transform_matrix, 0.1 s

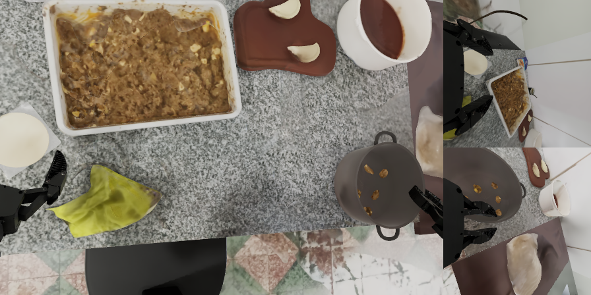R 254 -605 98, 61 -8 -78, -26 -96 -11, 32. L 375 338 197, 79 -21 -57, -24 -97 2, 105. Camera 302 204 852, 9 -31 -95, -3 -95 31
right matrix: 0.746 -0.257 0.615 0.254 -0.266 -0.961 -0.079 -0.605 0.611 -0.105 -0.785 0.098; gripper: 0.032
left matrix: 0.561 -0.241 0.792 0.375 -0.124 -0.970 -0.207 0.338 0.819 0.018 -0.574 0.197; gripper: 0.105

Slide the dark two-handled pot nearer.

right matrix: 0.746 -0.258 0.614 0.257 -0.266 -0.961 -0.080 -0.605 0.611 -0.104 -0.785 0.095; gripper: 0.000
